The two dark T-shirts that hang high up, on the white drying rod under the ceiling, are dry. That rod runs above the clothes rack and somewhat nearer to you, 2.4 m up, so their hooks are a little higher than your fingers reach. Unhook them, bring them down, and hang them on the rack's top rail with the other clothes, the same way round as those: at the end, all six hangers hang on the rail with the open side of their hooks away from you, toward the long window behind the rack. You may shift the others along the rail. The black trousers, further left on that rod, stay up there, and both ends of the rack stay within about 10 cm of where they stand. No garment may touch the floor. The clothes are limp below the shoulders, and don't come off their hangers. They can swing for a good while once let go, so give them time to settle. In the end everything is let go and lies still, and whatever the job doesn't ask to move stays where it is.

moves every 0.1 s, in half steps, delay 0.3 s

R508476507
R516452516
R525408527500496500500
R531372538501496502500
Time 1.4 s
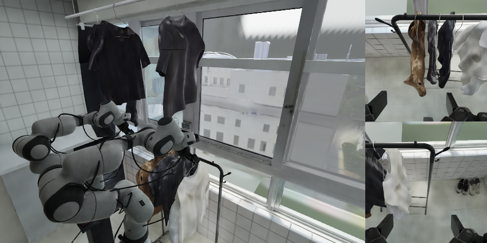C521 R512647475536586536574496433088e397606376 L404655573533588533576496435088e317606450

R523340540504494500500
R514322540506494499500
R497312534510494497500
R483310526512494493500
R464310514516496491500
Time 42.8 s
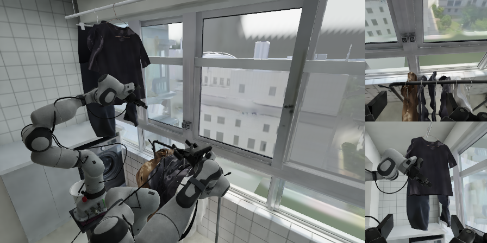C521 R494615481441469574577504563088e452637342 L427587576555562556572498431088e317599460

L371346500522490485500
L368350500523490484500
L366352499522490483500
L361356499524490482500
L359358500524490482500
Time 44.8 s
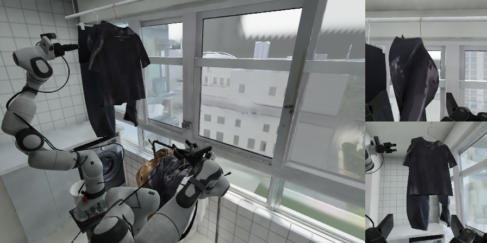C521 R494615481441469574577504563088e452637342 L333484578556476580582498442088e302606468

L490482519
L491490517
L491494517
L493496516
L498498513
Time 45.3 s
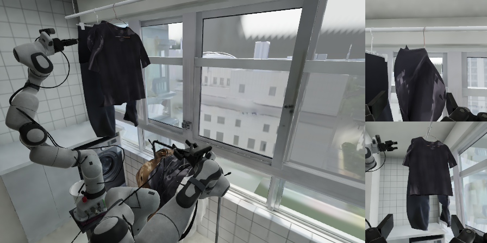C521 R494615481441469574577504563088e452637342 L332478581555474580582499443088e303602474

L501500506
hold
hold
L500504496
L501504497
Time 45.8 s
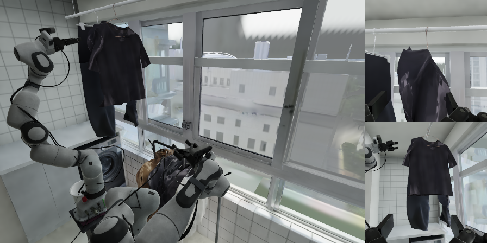C521 R494615481441469574577504563088e452637342 L332477583554475580583499444088e303601476

L501504497
L501504497
L501504497
L501504497
L501504497
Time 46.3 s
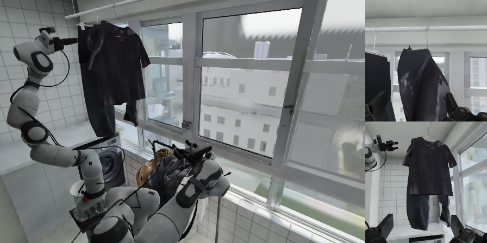C521 R494615481441469574577504563088e452637342 L332477584554475580583498444088e303601476

L501504497
L517496513505500497500
L535490528509500495500
L552480546514502492500
L567472561516502491500
L570468570516502488500
L568466574516502488500
L557466571513502490500
L545464566509500492500
L531464558507500496500
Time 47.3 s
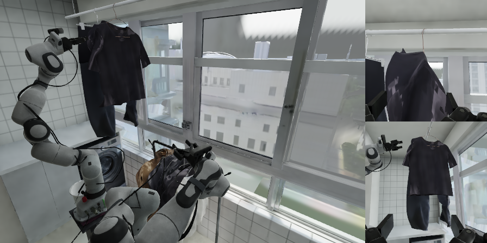C521 R494615481441469574577504563088e452637342 L343474592554468578582499443088e305598481

L520460551505498497500
L513460543505498497500
L511462540505498497500
L512464537505498497500
L512464537507498496500
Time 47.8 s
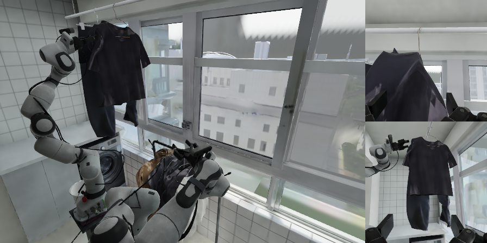C521 R494615481441469574577504563088e452637342 L351471602554466577581498442088e308594488

L512466537507498496500
L514466536507498496500
L514466536505500497500
L514464536505500497500
L509468527505500497500
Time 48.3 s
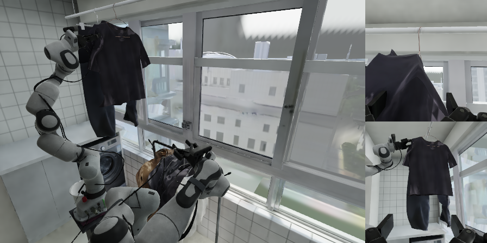C521 R494615481441469574577504563088e452637342 L354469607554466577582498443088e312591493

L504474519506498499500
L499478510506498499500
L494482506506500499500
L493484504506500499500
L494486506
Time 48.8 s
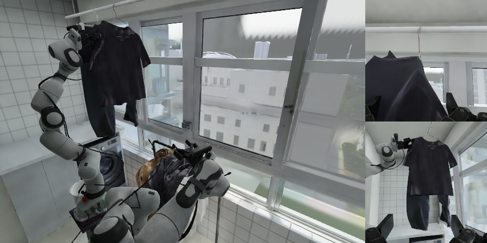C521 R494615481441469574577504563088e452637342 L357466611553466577582498443088e315589497

L497488506
L500490504
L501492502
L500496500
hold
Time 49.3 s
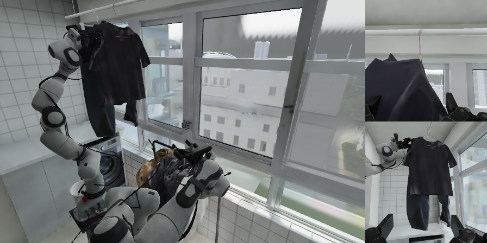C521 R494615481441469574577504563088e452637342 L356465612553464577582499442088e316588498

hold
hold
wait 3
L500502500500500500460
L500502500500500500460
L500502500500500500460
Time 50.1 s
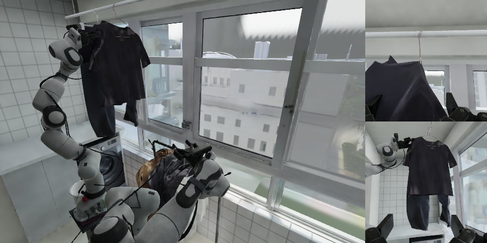C521 R494615481441469574577504563088e452637342 L356464612553463576582499443088e316588499

L500502500500500500460
L500502500500500500460
L500502500500500500460
L500504500500500500460
L499502498499500498460
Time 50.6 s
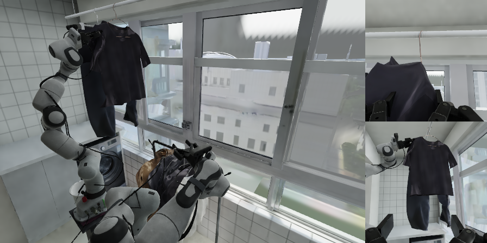C521 R494615481441469574577504563088e452637342 L356464612553463576582499443051e316588499

L499502498499500498460
L499502498499500498460
hold
hold
hold
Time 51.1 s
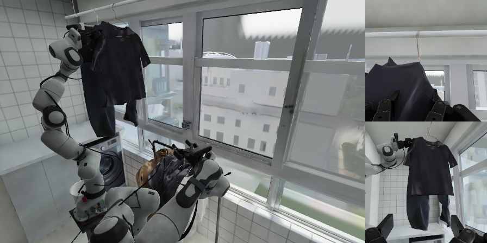C521 R494615481441469574577504563088e452637342 L356464612553463576582499443049e316588499

hold
hold
hold
hold
hold
hold
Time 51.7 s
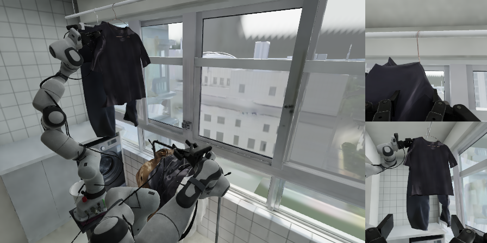C521 R494615481441469574577504563088e452637342 L357464612553463576582499443049e316588499

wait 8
L494486497
L493468495
L490452490
L488438486
L496442489
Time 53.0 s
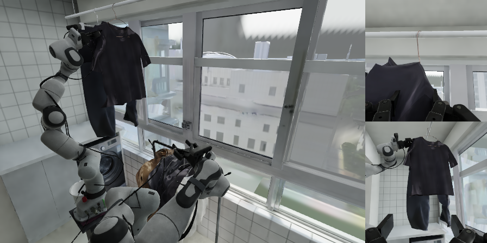C521 R494615481441469574577504563088e452637342 L356464612553463576582498443048e317588499

L505450493
L511460496
L512466497
L511472498
L508474498
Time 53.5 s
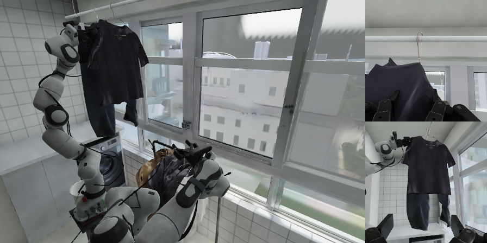C521 R494615481441469574577504563088e452637342 L353459610552464577582497443048e319586500

L498476492
L488482491
L483490491
L485498495
L493502500
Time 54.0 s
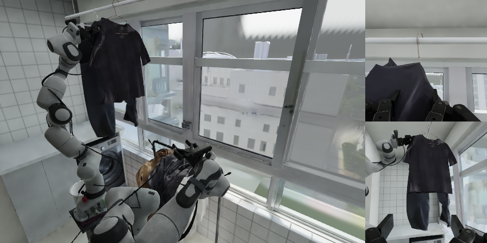C521 R494615481441469574577504563088e452637342 L356456610553463576582498442048e322585503

L500506500
L503506501
L503506501
L503506501
L503506501
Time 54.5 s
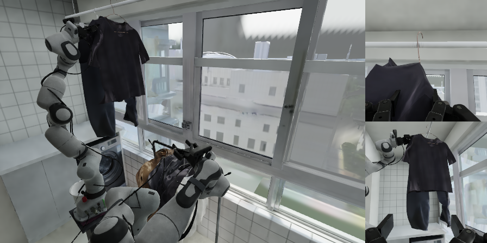C521 R494615481441469574577504563088e452637342 L354455610552463577582498443048e323585503

L503506501
L502504499
hold
hold
L498500497
